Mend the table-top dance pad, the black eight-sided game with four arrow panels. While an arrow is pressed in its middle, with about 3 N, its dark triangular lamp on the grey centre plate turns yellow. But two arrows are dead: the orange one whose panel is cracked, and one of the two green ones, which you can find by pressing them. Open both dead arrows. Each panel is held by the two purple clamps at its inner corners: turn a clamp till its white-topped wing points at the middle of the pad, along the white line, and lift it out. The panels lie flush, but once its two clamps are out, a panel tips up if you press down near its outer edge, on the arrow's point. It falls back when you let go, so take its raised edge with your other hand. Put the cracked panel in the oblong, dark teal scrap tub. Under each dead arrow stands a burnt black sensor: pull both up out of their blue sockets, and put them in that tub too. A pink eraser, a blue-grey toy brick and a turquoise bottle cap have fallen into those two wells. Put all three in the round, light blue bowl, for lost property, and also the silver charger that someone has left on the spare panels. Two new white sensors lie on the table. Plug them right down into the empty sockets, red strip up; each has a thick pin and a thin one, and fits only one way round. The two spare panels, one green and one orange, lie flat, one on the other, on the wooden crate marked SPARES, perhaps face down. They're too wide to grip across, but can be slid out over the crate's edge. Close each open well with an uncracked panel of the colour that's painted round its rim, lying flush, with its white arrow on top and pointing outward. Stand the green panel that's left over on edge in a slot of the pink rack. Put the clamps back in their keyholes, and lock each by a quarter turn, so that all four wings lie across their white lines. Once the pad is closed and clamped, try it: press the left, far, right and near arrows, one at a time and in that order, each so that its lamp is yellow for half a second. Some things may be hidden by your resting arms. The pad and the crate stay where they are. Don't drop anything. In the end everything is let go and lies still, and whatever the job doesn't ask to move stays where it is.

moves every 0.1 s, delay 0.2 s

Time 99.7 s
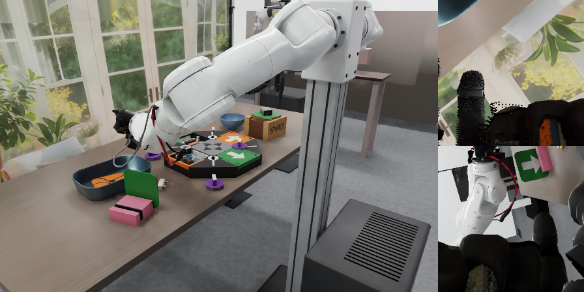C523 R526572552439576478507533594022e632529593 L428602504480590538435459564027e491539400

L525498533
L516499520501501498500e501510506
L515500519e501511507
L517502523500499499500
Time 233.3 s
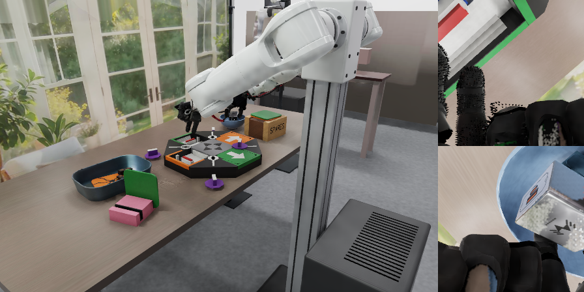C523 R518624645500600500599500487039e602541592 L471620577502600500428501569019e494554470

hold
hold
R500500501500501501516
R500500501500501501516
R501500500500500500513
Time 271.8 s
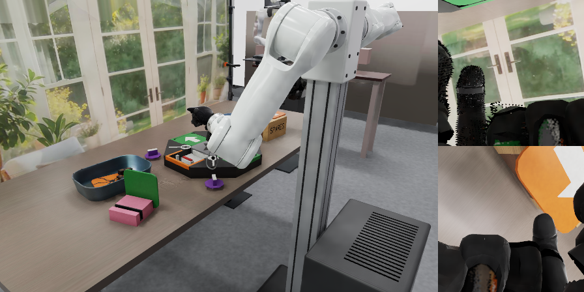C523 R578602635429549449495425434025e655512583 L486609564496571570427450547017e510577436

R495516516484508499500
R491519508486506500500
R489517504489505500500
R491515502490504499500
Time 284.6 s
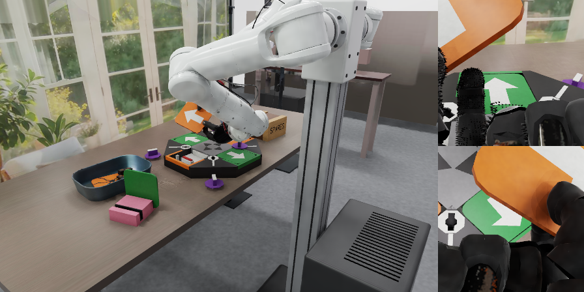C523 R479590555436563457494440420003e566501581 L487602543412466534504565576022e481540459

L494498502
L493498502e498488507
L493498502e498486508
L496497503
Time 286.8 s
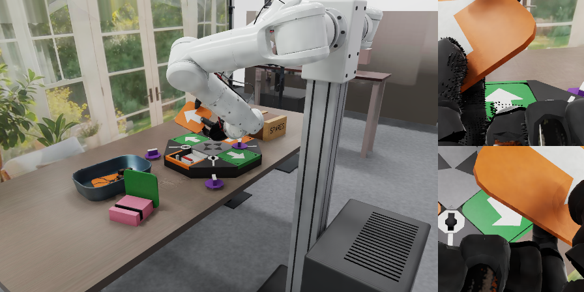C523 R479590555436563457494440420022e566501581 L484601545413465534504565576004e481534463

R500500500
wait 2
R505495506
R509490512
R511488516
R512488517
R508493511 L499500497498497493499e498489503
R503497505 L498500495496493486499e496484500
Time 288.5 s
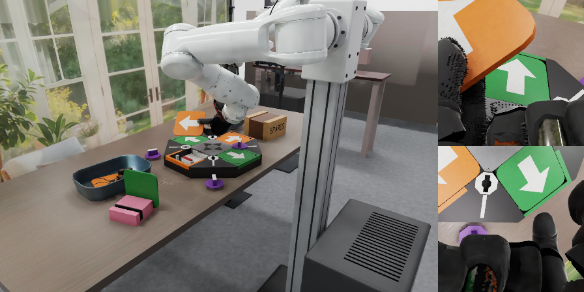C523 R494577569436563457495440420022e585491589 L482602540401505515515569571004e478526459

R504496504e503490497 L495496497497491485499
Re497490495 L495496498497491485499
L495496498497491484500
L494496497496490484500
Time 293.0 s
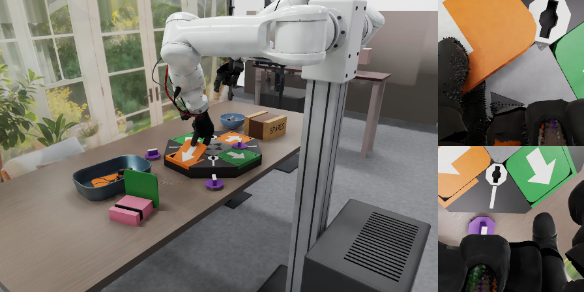C523 R498574572436563457494440420022e589483587 L480621535460582459543556571003e478520463

R499495511501485506514 L501500500500500500526
R502495515500485507507 L500500500500500500514
R502495516500485508500
R501495516501485508500 L504498505
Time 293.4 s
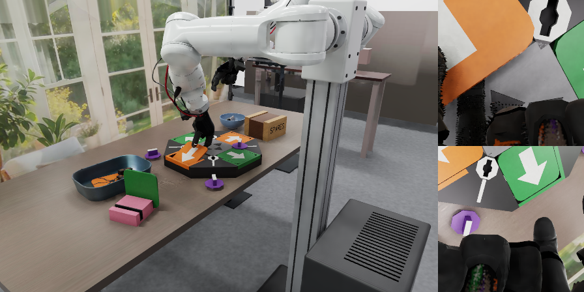C523 R497573574440560448511442420034e594484589 L480621535461582459543556571022e478520464

R501495518501485507500 L509495510
R500495518501485507500 L512492514
R499495519502485508500 L512491515
R500497519503485507500 L510479511501502500500
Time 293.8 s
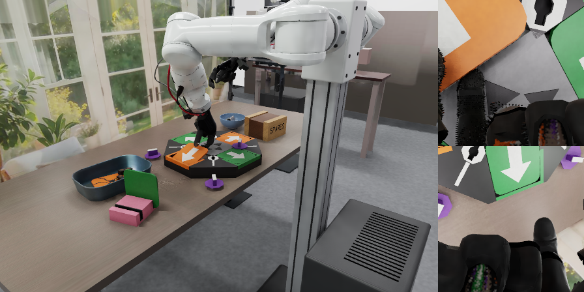C523 R497570578449555434538445425034e602486592 L483621537461582459543556571023e479519465

R500499519503485506500e508511505 L508468506501503499500
R499501518503485506500e505513505 L506471490501509497500
R499503517503486506500 L505481475502514495500
R500503513502492504500 L502491478501510496500
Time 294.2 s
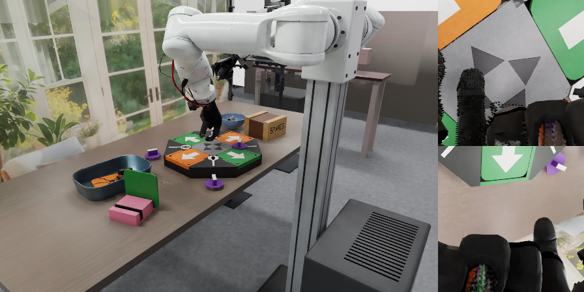C523 R496569584461553425561454436034e605488593 L488612540461583461548555569023e479516465

R500506513503491503500 L502493476500510496500e496485484
R499507514506486504500 L505492469501515495500e496483480
R499507512504492503500 L500495476501510497500
R499510511505492502500 L502498477501509496500
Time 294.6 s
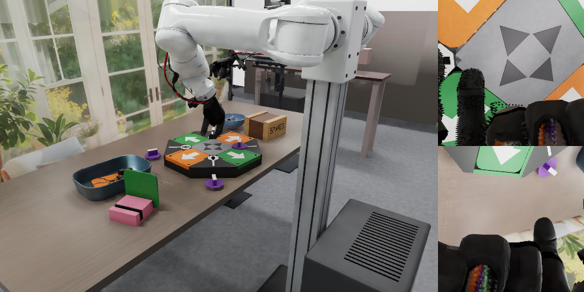C523 R496570588472554421576462447034e604491594 L490608530460587470564549559023e476511458

R499513513508486504500 L504499470501515494500
R499510511505492502500 L502500477500509496500
R499513511506493501500 L502504478500509496500
R499516511509488503500 L504507471501514495500
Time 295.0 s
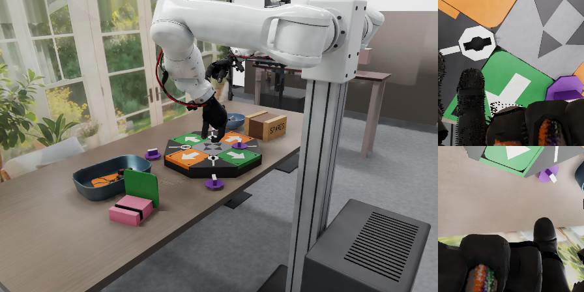C523 R495573592482560422585470457034e600494594 L492607520462590478576544547023e475508450

R499514510507492502500 L502506476500509496500
R499518509508494501500 L503509478501509496500
R499521510511492502500e491513501 L504514474502513495500
R500519508508494501500e493512501 L503513475500510496500
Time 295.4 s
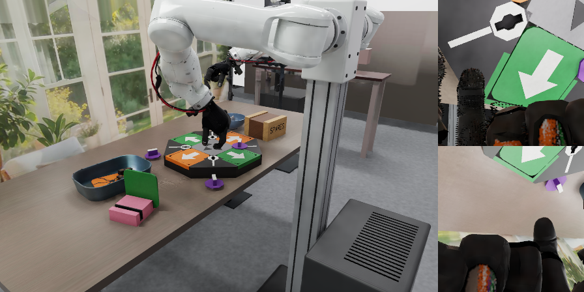C523 R495578596490568427591477466034e596497594 L493610510465593486586538535023e475507446

R498520507508495501500 L503515476500510496500
R498524509512493501500 L505518474501512495500
R500523507510494501500 L504517475500510495500
R500526508512494501500 L503517475500510495500
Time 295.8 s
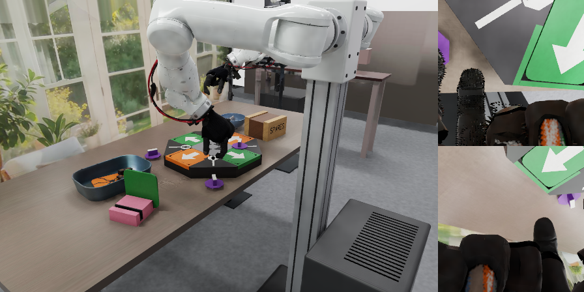C523 R494586599495578437595484473034e592500594 L495615500469595494593531519023e475509444

R499531511515493501500 L503520473500512495500
R499522506509495500500 L502514481500507497500
R500523506510495500500 L500505493
R499529510515493502500e492516499
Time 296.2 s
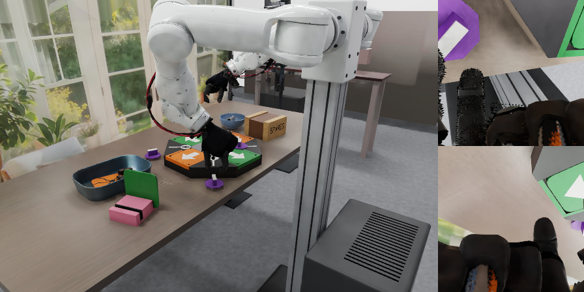C523 R494595603499588452597490480034e588504593 L497622491476597499597524504023e474512443

R500536509516492501500e490521498
R499535509515492501500
R499521504509495501500
R500519504508496500500
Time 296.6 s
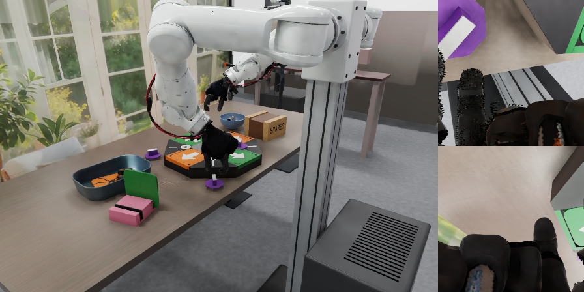C523 R493607607501596472599496489034e584509592 L497623490476597499597524504023e474512443

R499520507510495501500
R500522505509495501500
R501516503506496500500
R501512503505497500500
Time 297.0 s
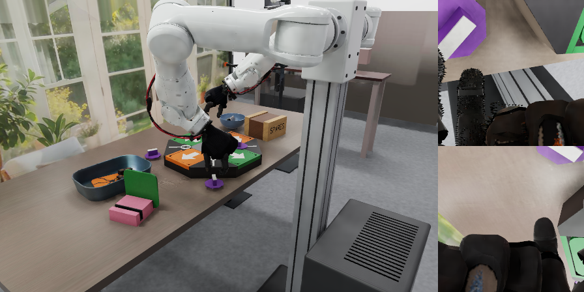C523 R493614609500599486600499496034e580514591 L497623489476597499597524504023e474512443

R500510504505498501500
R501511503504498500500
R501510502504498500500
R500509503504498500500
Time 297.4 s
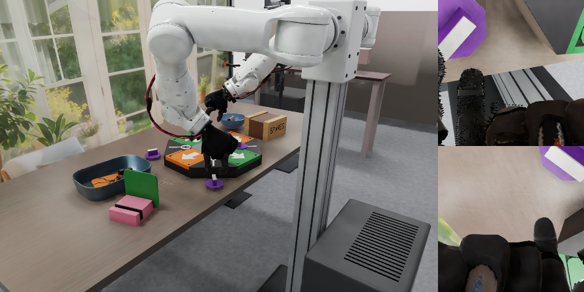C523 R493619611500600493600500500034e578517590 L497623490476597499597524504023e474512443

R500508502504498500500
R500508502504498501500
R500506501
R501504501
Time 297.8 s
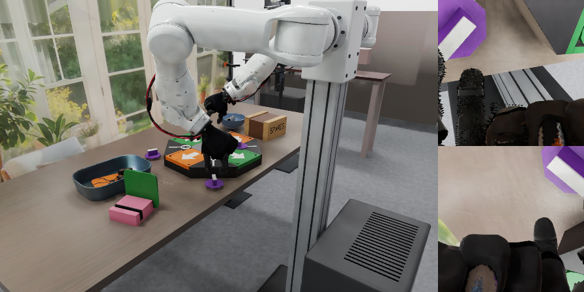C523 R492622612500600499600500503034e577519589 L497623490476597499597524504023e474512443

R500502501
hold
hold
hold
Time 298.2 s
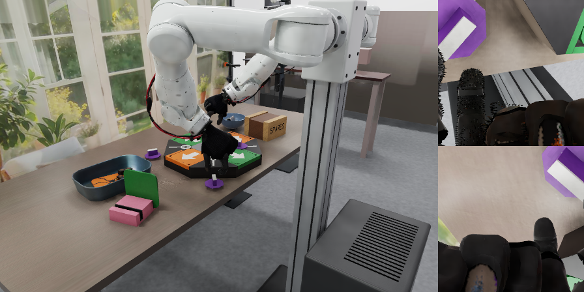C523 R492623612500600500600500503034e577520589 L497623490476597499597524504023e474512443

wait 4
L500500500500500500511
L500500500500500500511
L500500500500500500506
hold
hold
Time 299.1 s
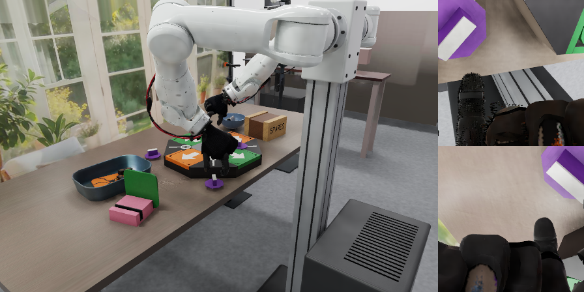C523 R492623612500600500600500503034e577520589 L497623490476597499597524504033e474513443

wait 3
L500508502500496500500
L500513503500493500500
L500514501499493500500
L500512501499494500500
L500510501500497500500
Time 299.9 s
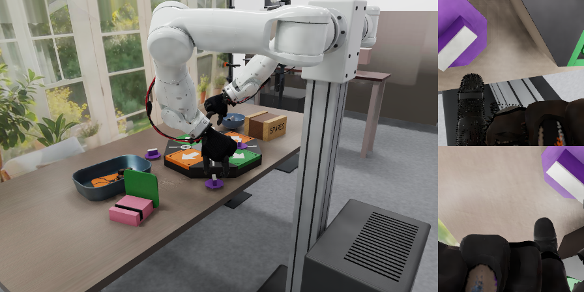C523 R492623612500600500600500503034e577520589 L497626490476597498597524510033e474515443

L501508501
L501508501
L500508501500499500500
L500508500
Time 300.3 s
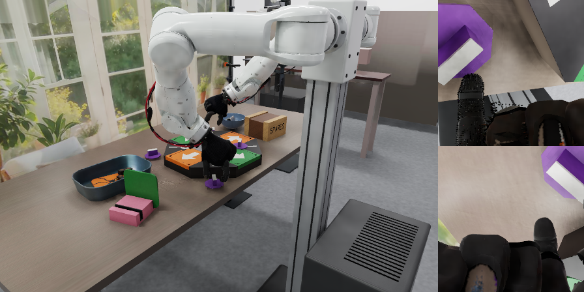C523 R492623612500600500600500503034e577520589 L497630491476597497596524513033e474517443

L501505501
L501502501
hold
hold
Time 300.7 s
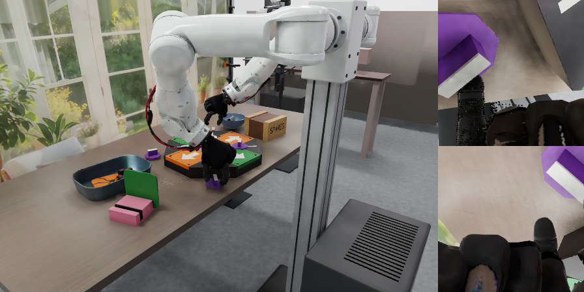C523 R492623612500600500600501503034e577520589 L497632490476597496596525514033e474519444

hold
L501500501500500499465
L500500500500500499465
L500500500500500500493
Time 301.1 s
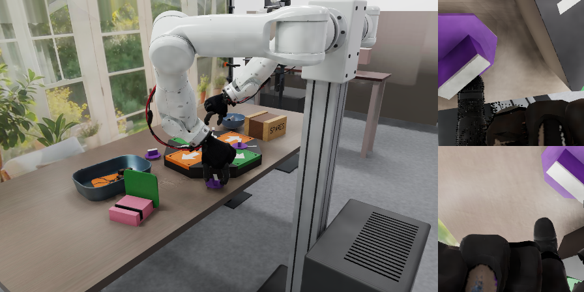C523 R492623612500600500600501503034e577520589 L497632491476597496596524514021e474519444

L501500499500500500494
L501500499500500500494
hold
hold
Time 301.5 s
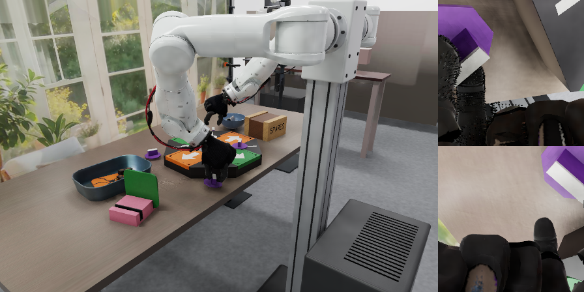C523 R492623612500600500600501503034e577520589 L497632491476597497596524514009e474519444

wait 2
L500487500
L500474500
L495468513501501499494
L491468524501502499494
L487479533503503500494
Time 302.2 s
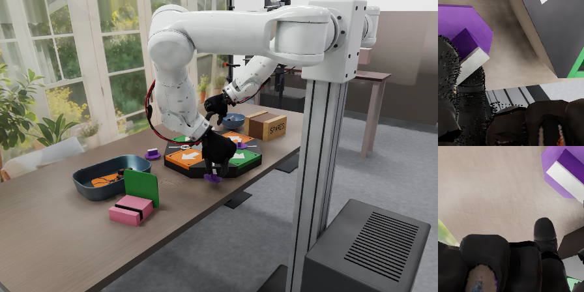C523 R492623612500600500600500503034e577520589 L497626491477597496596524514009e474516443

L488491533503503500494
L491498527502502499494
L494499521
L495499514
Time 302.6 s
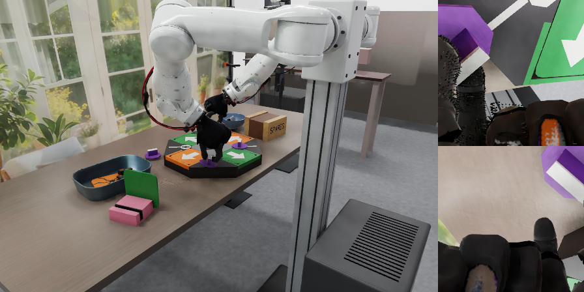C523 R492623612500600500600500503035e577520589 L493619503477597500597522512009e475513449

L496499512501501499494
L497500511
L497500511501501500494
L498499509
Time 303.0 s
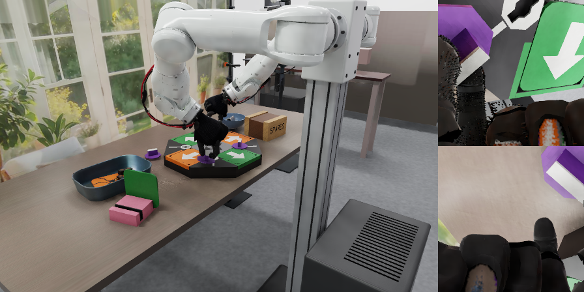C523 R492623612500600500600501503035e577520589 L490619509478598501597521511009e475515454

L499499508
L499499508501501499494
L499499508
L498499506
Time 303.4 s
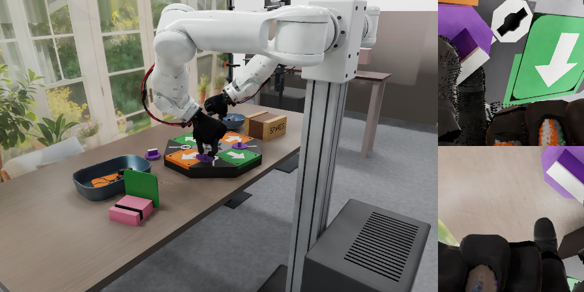C523 R492623612500600500600501503035e577520589 L489619512478598503597521510009e476515456

L500500503
hold
hold
hold
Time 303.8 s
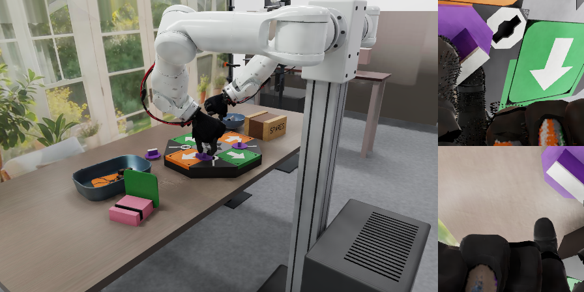C523 R492623612500600500600501503035e577520589 L489618514478598503597521510009e476516458

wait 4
L505500509500500496494
L511500517500500492494
L513501520500501491494
L511502517500500492494
L508502514500500494494
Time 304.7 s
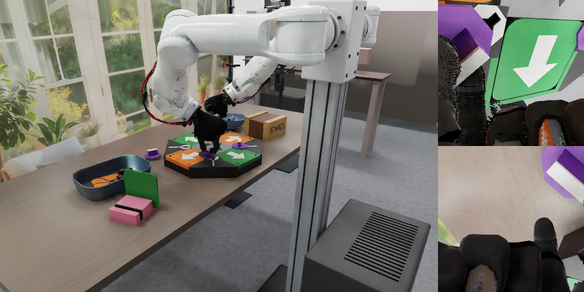C523 R492623612500600500600501503035e577520589 L492618518487599503599513509009e478519462

L505505509500500496494
L504508507500500497494
L503508504
L502505502
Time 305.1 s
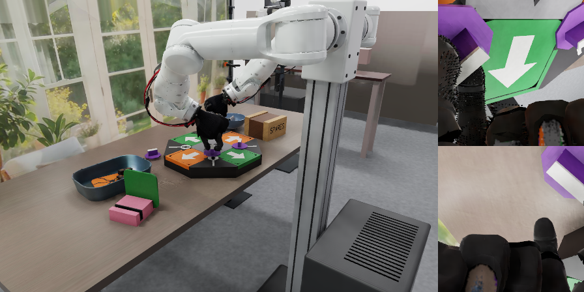C523 R492623612500600500600501503035e577520589 L495619523495600504599505509009e480524467

hold
L500502500
L500504500
L500506500
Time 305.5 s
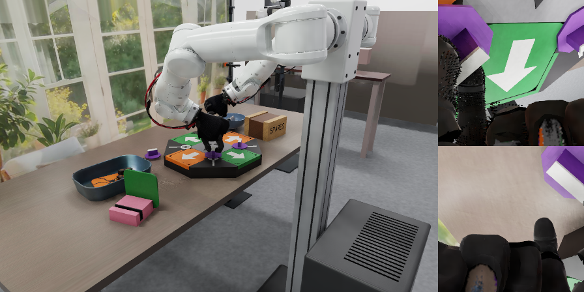C523 R492623612500600500600501503035e577520589 L496621524496600503600504509009e481527468

L500506500e503501507
L500506500e503501507
L499507499
L499504499
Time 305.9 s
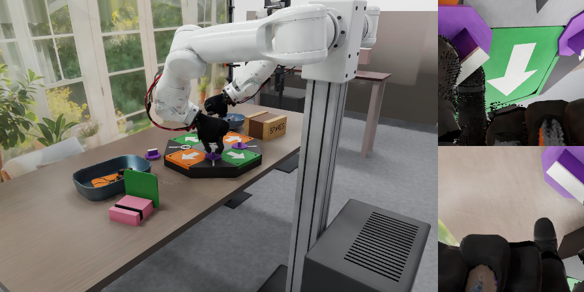C523 R492623612500600500600501503035e577520589 L496623524496600504600503509009e482527470

L499502498
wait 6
L500501499500491500494
L501501499500483499494
L501500500500481500494
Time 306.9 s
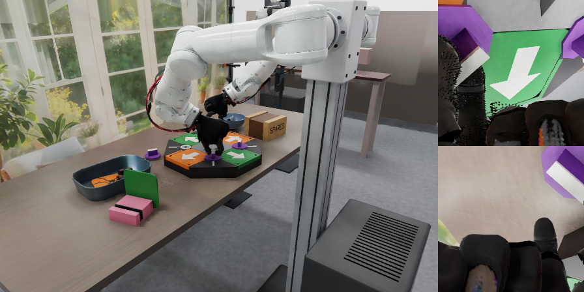C523 R492623612500600500600501503035e577520589 L496624524496600504599503511009e482528469

L502500499500481500494
L502500499500481500494
L502500500500482500494
L502500500499482500494
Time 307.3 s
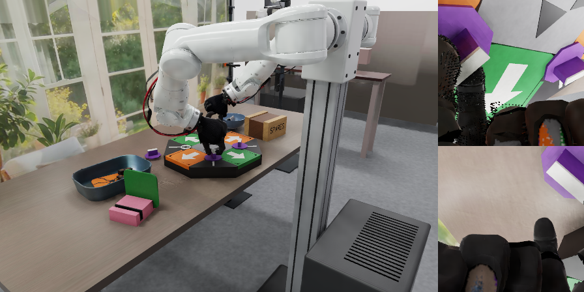C523 R492623612500600500600501503035e577520589 L496624525496600503592503538009e478526459

L502500500499481500494
L502500500500481501494
L502500500500481500494
L502500500500481500494
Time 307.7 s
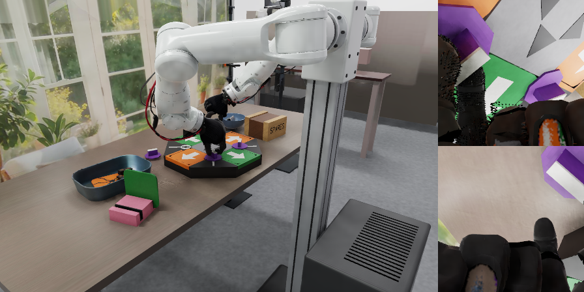C523 R492623612500600500600501503035e577520589 L497624525495600501578503563009e476525449

L502500500500481500494
L502500500500482500494
L502500501500482500494
L502500501500481500494e503509478
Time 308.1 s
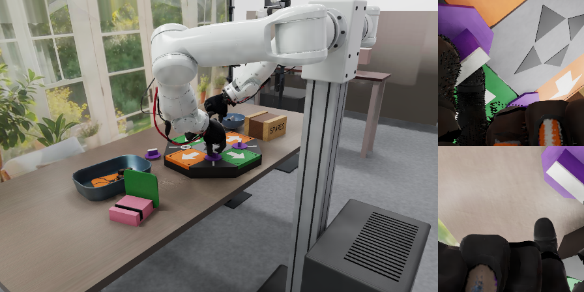C523 R492623612500600500600501503035e577520589 L497624525495600499560503580009e475526441

L502500501500481500494e503510479
L502500501501481500494
L502500501501481500494
L502500501500481499494
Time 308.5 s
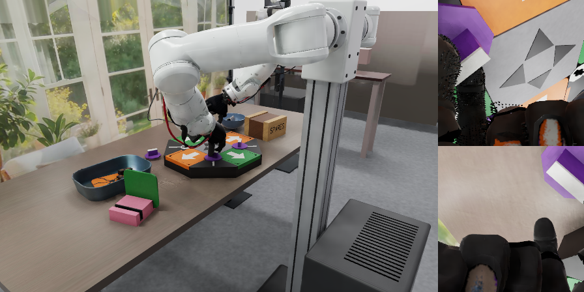C523 R492623612500600500600501503035e577520589 L497624526495600498532503595009e476529432

L502500501500481499494
L502500502500481500494
L502500502500481500494
L502500501500489499494
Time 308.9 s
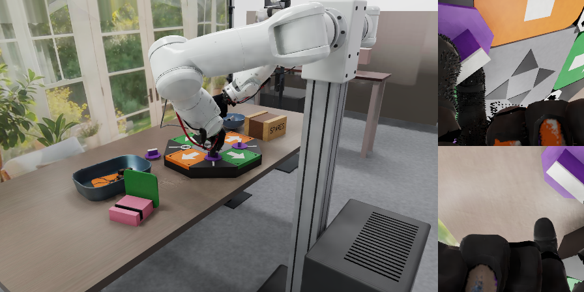C523 R492623612500600500600501503035e577520589 L497624526496600497504503600009e477532428

L502500501
hold
hold
hold
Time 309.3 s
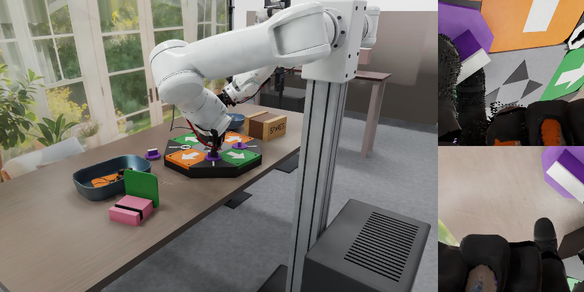C523 R492623612500600500600501503035e577520589 L497624527497600497491503600009e478534427

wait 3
L502500501500493500494
L502500501500485500494
L502500501499490500494
L502500501
hold
hold
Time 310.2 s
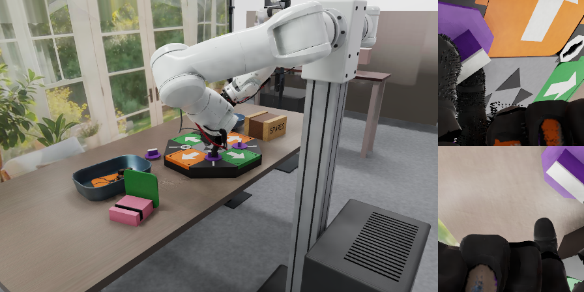C523 R492623612500600500600501503035e577520589 L497624527496600496478503597009e478535428

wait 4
L502500501500501499530
L502500501500501499530
L501499501500500500518
hold
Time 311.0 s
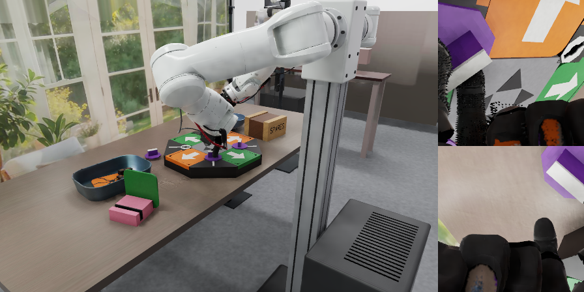C523 R492623612500600500600501503035e577520589 L497624527497600496478504597024e478535428

hold
L501499502
L500499502
hold
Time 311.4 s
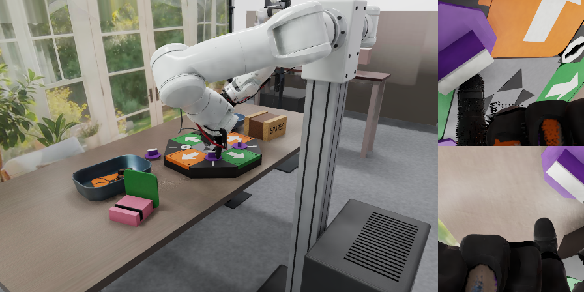C523 R492623612500600500600501503035e577520589 L497624527497600496478504597033e478535428

hold
L500488501
L499476502
L486473508501499499500
L474477512501497499500
L473482512500497501500
L471487512500497501500
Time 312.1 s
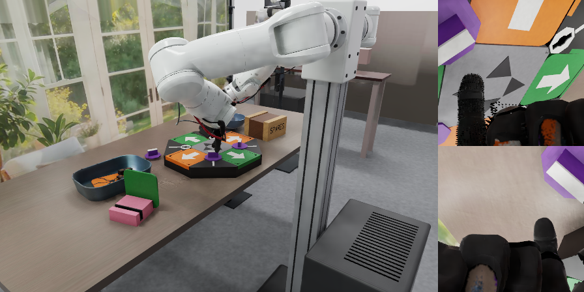C523 R492623612500600500600501503035e577520589 L495618528499600495477505597033e478532427

L468490514500496500500
L465490515500496500500
L465492516500496499500
L464494516499496499500
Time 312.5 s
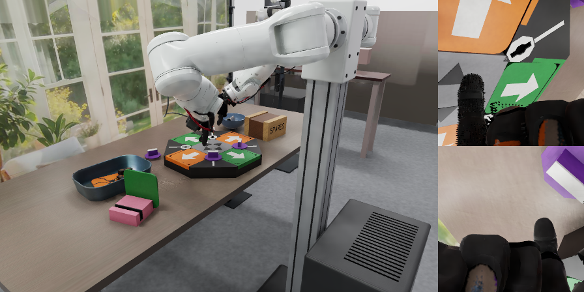C523 R492623612500600500600501503035e577520589 L483614532500600493472507596033e477529428

L465495516499496500500e500505511
L465498516500496500500e500507512
L465503515500496499500
L466504514499496499500
